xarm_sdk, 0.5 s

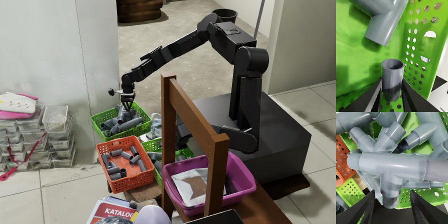R 494 -175 150, 9 23 -97, -36 -90 -24, 54. L 342 118 63, 8 -49 -87, 6 -86 50, 29. Camera 859 1489 1279, -28 -78 -56, -94 34 0
right.set_servo_cartesian([494.3, -174.7, 150.3, -165.9, 0.2, -21.6])
right.set_gripper_position(459)
left.set_servo_cartesian([342.2, 117.7, 63.0, 150.0, -2.4, 5.2])
left.set_gripper_position(244)

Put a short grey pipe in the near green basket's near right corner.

right.set_servo_cartesian([457.7, -182.2, 219.8, -165.1, -1.8, -20.4])
right.set_gripper_position(512)
left.set_servo_cartesian([344.8, 100.9, 33.4, 150.2, -0.9, 4.6])
left.set_gripper_position(0)
